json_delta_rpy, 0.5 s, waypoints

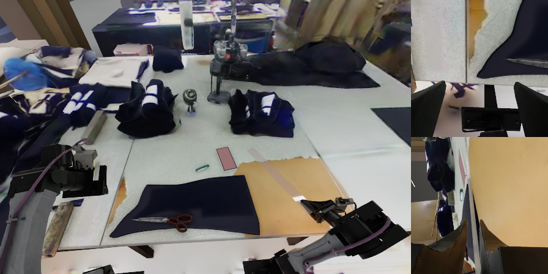R 234 -518 63, 91 31 -27, -22 -18 -96, 14. L 269 354 251, 47 1 -88, 0 -100 -1, 84. Camera -48 -41 853, 68 -5 -73, -8 -100 -1

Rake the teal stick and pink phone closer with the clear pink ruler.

{"right": {"position": {"x": -2.4, "y": 3.9, "z": -30.9}, "rotation": {"roll": -0.8, "pitch": 15.4, "yaw": -1.5}, "grip": 0.40}, "left": {"position": {"x": -0.6, "y": -0.1, "z": -0.4}, "rotation": {"roll": 0.0, "pitch": -0.1, "yaw": 0.2}, "grip": 0.97}}
